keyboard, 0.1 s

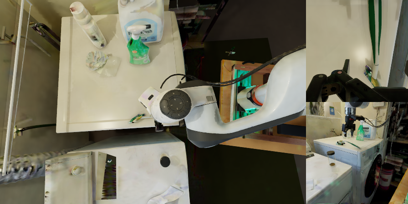R 15 658 56, -9 100 1, 4 2 -100, 87. Camera 836, 0 99 17, 100 0 0

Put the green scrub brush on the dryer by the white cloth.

> x1
